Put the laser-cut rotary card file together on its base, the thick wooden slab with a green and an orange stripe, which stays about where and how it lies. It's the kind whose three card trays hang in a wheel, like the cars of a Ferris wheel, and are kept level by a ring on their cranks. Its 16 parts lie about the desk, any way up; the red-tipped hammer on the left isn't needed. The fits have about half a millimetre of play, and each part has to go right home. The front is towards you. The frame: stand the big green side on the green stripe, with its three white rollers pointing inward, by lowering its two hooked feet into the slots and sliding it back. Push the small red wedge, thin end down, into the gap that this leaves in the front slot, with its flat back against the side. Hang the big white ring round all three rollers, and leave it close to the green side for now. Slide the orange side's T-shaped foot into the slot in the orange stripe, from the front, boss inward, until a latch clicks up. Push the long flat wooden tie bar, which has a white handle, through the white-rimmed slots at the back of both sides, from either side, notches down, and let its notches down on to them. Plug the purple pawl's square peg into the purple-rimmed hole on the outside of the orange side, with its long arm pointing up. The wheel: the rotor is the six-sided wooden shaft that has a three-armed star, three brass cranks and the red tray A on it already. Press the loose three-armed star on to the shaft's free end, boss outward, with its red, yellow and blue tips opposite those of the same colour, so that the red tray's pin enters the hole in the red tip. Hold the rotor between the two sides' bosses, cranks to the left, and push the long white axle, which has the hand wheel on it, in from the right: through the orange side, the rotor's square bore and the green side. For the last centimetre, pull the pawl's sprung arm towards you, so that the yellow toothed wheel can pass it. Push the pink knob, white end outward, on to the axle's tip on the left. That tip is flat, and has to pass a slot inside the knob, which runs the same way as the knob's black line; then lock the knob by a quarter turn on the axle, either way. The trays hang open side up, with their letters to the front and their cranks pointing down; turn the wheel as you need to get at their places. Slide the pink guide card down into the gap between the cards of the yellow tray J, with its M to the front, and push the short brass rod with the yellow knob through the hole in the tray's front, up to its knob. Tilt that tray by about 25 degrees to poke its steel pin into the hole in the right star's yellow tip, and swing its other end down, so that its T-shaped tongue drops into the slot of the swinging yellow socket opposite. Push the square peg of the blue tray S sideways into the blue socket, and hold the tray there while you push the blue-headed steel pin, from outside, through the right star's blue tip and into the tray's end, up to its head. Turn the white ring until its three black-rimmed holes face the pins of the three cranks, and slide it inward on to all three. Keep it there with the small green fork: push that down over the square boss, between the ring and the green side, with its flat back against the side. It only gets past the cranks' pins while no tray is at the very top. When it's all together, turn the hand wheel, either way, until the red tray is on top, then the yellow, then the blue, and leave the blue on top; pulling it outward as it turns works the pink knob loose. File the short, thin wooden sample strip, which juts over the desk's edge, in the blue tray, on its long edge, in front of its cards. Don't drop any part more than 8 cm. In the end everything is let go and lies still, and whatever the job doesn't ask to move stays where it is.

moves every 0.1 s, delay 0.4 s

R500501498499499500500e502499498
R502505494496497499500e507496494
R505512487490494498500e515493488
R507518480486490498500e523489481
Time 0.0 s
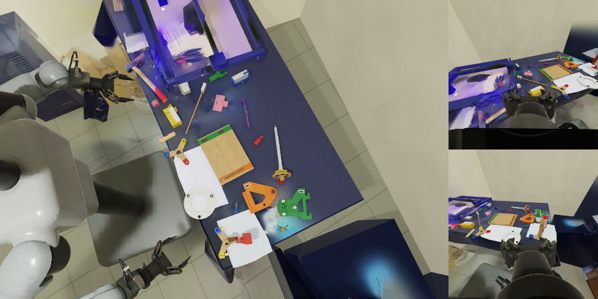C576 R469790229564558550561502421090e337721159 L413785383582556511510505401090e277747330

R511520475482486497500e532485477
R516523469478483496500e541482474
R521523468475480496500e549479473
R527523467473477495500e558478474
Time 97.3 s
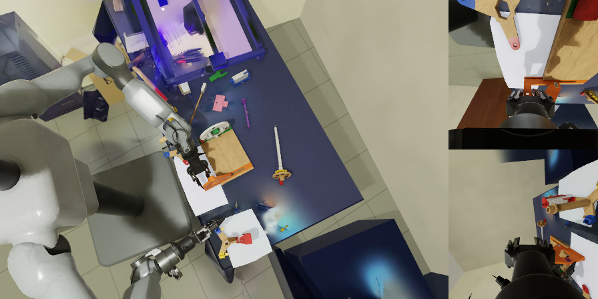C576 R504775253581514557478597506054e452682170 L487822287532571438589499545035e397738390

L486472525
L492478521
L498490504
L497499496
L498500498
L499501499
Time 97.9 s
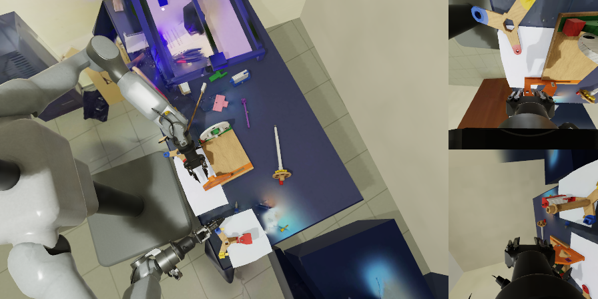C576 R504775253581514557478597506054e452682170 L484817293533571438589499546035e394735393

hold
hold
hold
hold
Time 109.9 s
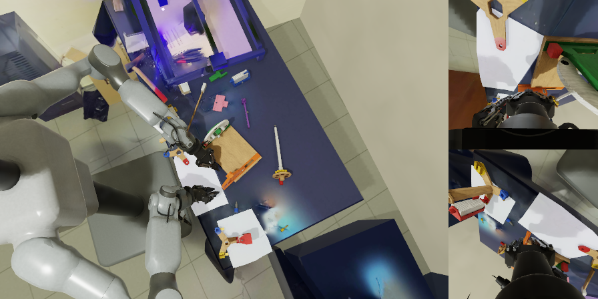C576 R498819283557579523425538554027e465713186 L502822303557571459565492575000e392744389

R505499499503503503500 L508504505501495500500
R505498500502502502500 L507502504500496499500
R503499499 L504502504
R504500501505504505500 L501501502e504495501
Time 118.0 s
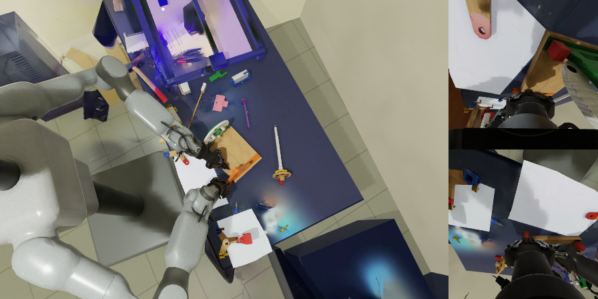C576 R511828293536587533432500573010e466715190 L513830307565570471551488585000e397749382

R504499505 L497505500
R504500505 L497505500
R504500505 L496506501
R504500505 L496505501
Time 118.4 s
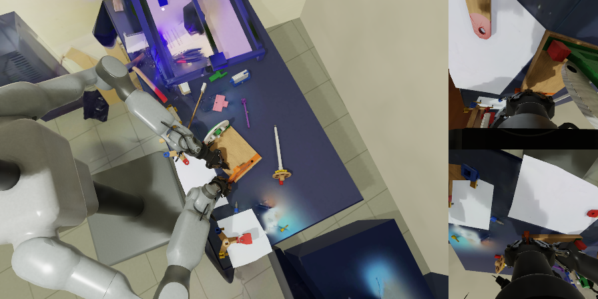C576 R513828295536587533432500573010e467715191 L513830307565570471551488585000e397749382

R503500504 L496505500
R502500503 L497505500
R501500502 L497505500
R501500502 L496505501
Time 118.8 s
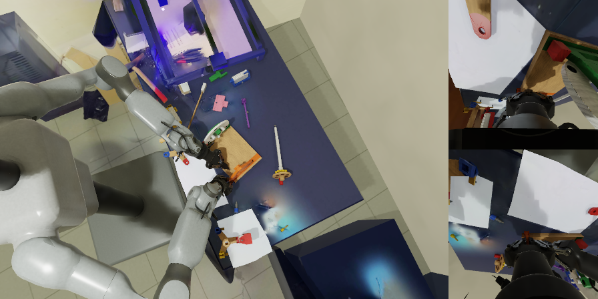C576 R514828296536587533432500573010e467715192 L513830307565570471551488585000e397749382

L496505501
L496505500
L497505500
L497505500
L496506501
L496505501
L496505500
L496505500
L497505500
R501500502 L497505500
R501500503 L496505501
R503500504 L496505501
R505500506 L496505500
R505500506 L497505500
R504500505 L496505500
R504500505 L496505501
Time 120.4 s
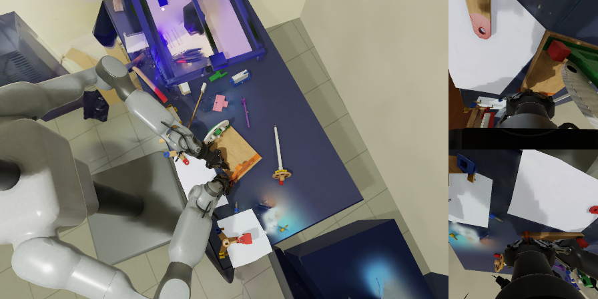C576 R515828297536587533432500573010e468716193 L513830307565570471551488585000e397749382

R504500505 L497505500
R504500505 L497505500
R504500505 L497505500
R504500505 L497505501
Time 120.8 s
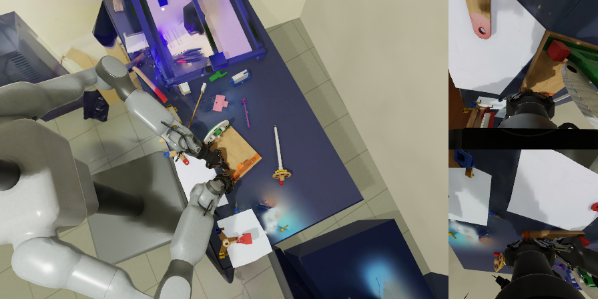C576 R517828298536587533432500573010e468716195 L513830307565570471551488585000e397749382

R504500505 L497505501
R504500505 L497505500
R504500505 L497505500
R504500505 L497505501
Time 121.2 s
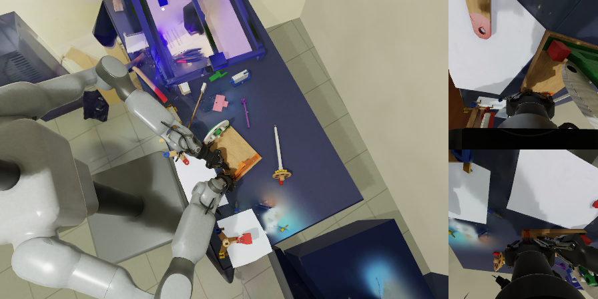C576 R518828299536587533432500573010e469716196 L513830307565570471551488585000e397749382

R504500505 L497505501
R503500505 L497505500
R503500505 L497505500
R503500505 L497505501
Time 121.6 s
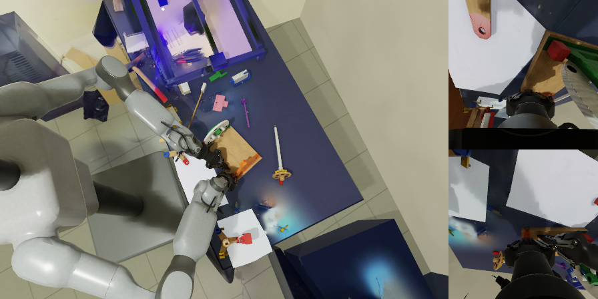C576 R520828301536587533432500573010e469716198 L513830307565570471551488585000e397749382

R504500505e503496507 L497505501
R504500505e503496508 L497505500
R500500500 L497505500
R500500500 L497505501
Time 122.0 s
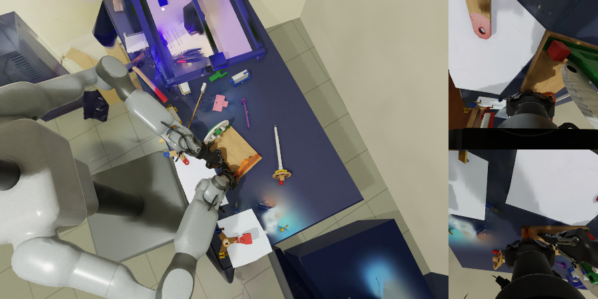C576 R521828302536587533432500573010e470716200 L513830307565570471551488585000e397749382

L497505501
L497505500
L497505500
L498498500
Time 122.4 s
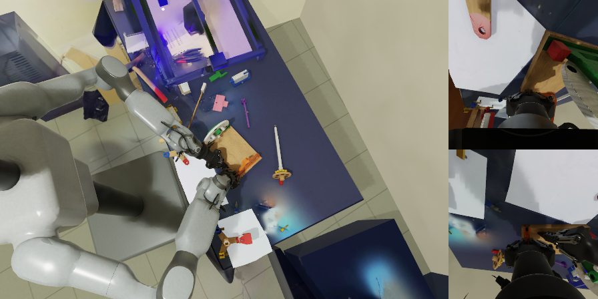C576 R522828303536587534432500573010e470715201 L513830307565570471551488585000e397749382

L499492500
L493482503500500500520
L489473507500500498520
L486468508499500498517
L484467506
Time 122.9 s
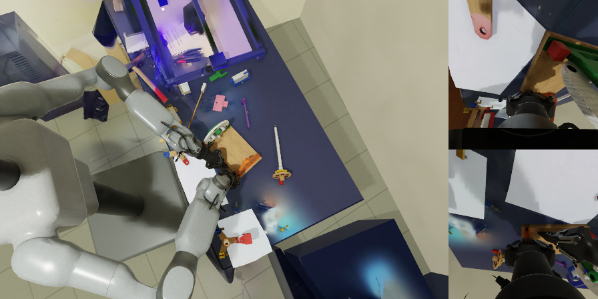C576 R522828303536587534432500573010e470715201 L512830307564571471551488585000e396749382

R496500498500502501491 L492476504
R492500497500504500491 L500486500
R491500497500505500491 L504492498
R490500498500504501491 L504493500e506491502
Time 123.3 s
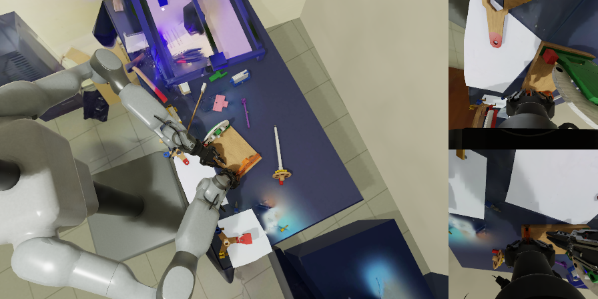C576 R522828303536587534432500573010e470715201 L505823310563572471551489585020e392746388

R489500499500504501491 L504494500e506490503
R489500499501504501491 L505493500
R488500499501504501491 L502496500
R488500500501504501491 L501498500
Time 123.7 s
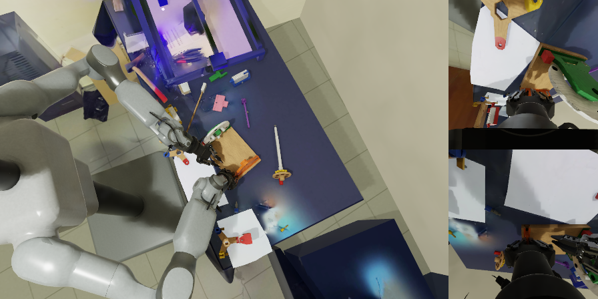C576 R520828301538587531436501577010e470716200 L503820310563571471552489585020e390745390

R487500500501504501491
R487500501501504501491
R487500501501504501491
R487500502501504501491 Le505493502
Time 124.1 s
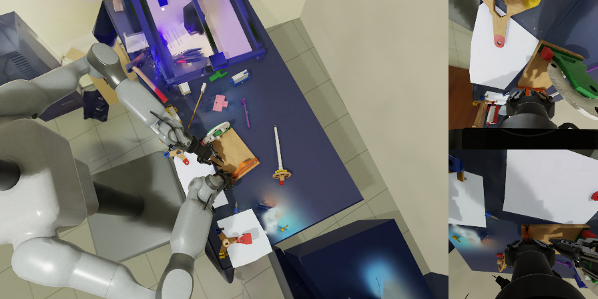C576 R517828299541587528441501581010e469717199 L504819310564571471552488585020e391743391

R487500502501504501491 Le505493502
R487499503501504501491
R488499503501503501491
R489500504501502501491
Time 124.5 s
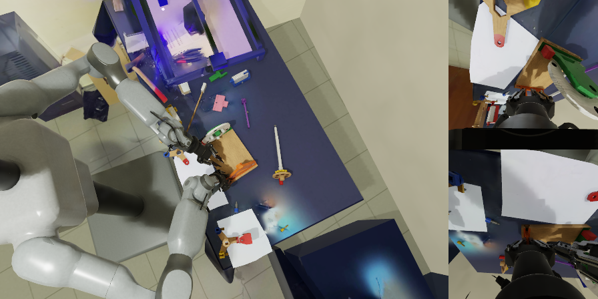C576 R514828298543587526447501585010e469718198 L504819310564571470551489585020e392742391

R489500504501502501491
R489499504501503501491
R490499504
R493500505
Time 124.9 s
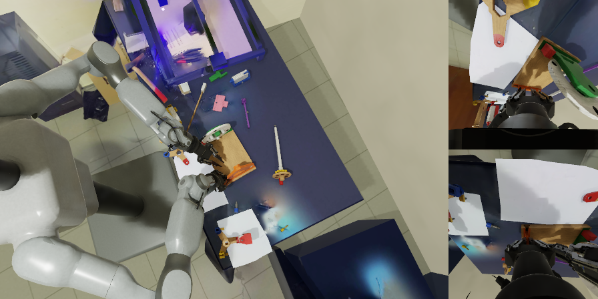C576 R511828297544587523451501587010e469719198 L504818311565571471551488585020e392741391

R494500505 Le503496501
R494499505 Le503496501
R494499505
R494499506
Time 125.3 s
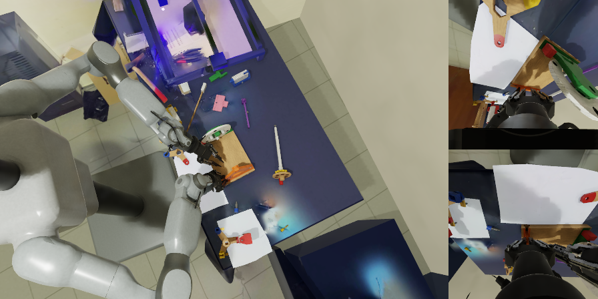C576 R510828297545587522454502589010e469719198 L504819311564571471551488585020e393741391

R495500505
R496500505
R496500505
R496500505
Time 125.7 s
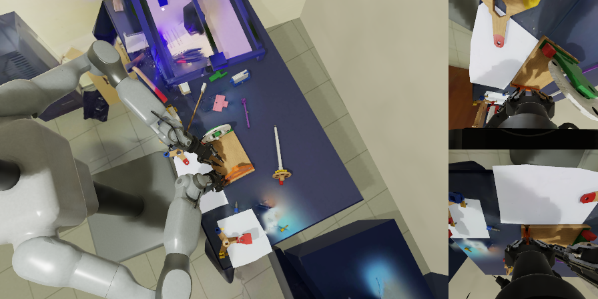C576 R509828297545587522454501589010e469719198 L504819311564571471551488585020e393740391

R496499505
R496499505
R496500505
R496500505
R496500505
R496500505
R497500502500500501514
R499500499
R500499500500500500506
R505498498
R506498498
R506498499
R505497499
R506497499
